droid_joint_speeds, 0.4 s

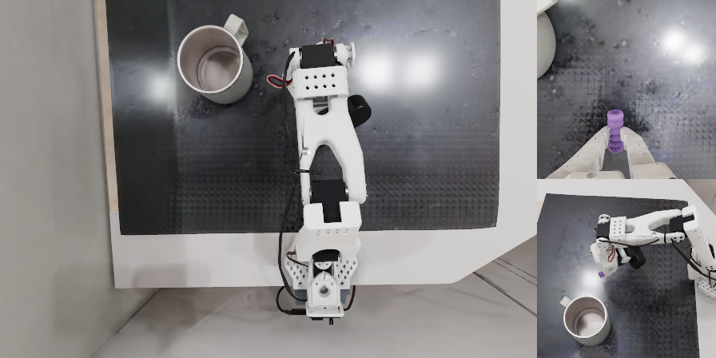R joints -3 31 -18 75 -62, 254 6 44, 6 2 -100, 46 -89 1, 7. Camera 150 31 563, -8 8 -99, -3 -100 -8

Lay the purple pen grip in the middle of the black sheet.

[-0.06, 0.19, -0.01, -0.16, -0.06, 0.98]
